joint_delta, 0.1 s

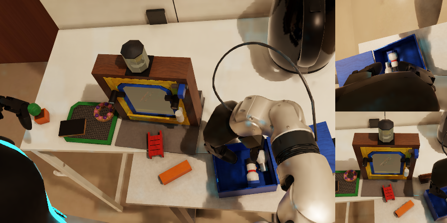R joints -53 -54 55 24 -29 -53 34, 260 -167 73, -37 -41 -84, 0 90 -44, 31, tips -30 63 127, -27 101 122, -56 44 54. L joints -52 115 -85 -5 -22 -30 0, 212 268 170, -16 -32 -94, 91 -41 -2, 31, tips 7 67 131, 4 105 135, 43 41 59. Camera 22 -196 708, 44 27 -86, 21 -96 -20

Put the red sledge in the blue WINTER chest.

R547482462347441569451511t500499500i500500500m500500500 L500500500500500500500497t500499500i500500500
